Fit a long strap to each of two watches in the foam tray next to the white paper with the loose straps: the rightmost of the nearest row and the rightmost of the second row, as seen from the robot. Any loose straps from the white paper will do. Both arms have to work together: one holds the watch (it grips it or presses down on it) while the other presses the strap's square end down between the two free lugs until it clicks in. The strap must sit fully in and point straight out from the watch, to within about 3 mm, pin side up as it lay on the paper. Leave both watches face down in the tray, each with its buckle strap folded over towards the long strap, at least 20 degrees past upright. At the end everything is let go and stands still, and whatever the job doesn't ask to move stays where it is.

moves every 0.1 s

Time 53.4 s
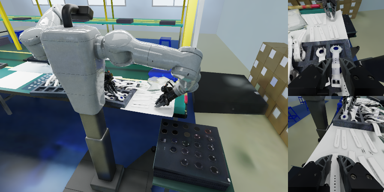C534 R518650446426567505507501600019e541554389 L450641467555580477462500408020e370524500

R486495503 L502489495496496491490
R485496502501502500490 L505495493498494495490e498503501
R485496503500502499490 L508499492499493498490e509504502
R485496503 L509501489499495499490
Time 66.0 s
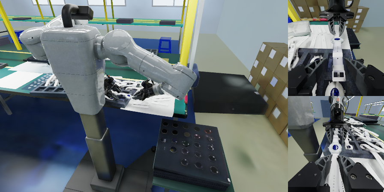C534 R481639455414546523525500597019e531566375 L459644462574564480474500403051e397527498

R505500500 L490501501500500499490
L491500501499500498490
L491501501499500498494
L493502501
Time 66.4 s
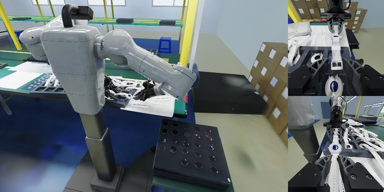C534 R482639455414545523526500597019e531566375 L456644462576562479474500404042e396528498

L494502502499499499500
L494500501
L494501501
L495500501500500499500e489504504
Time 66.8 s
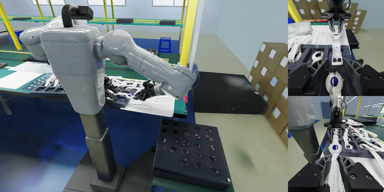C534 R482639455413544523525500597019e531566375 L453644463577561479474500403041e395529499

L496500501e487505505
L496501501
L498500500499500499500
L497500500
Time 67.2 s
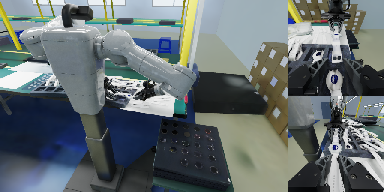C534 R482639455413544523525500597019e531566375 L452644463578560479474500403041e391530500

L497501500
L497501500
L497500500500499499500e491504503
L497500501e489505503
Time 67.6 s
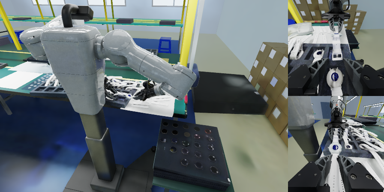C534 R482639455413544523525500597019e531566375 L451644464578559480474501403041e389530501

L497500500
L498500499499500499500
L497500499
L496501500
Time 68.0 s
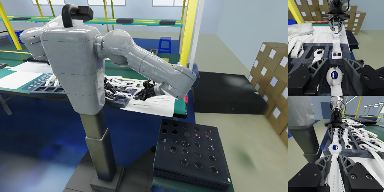C534 R482639455413544523526500597019e531566375 L450644464579558479474500403041e388531501

L497500500499500499500
L498500500
L498501500
Le494502501
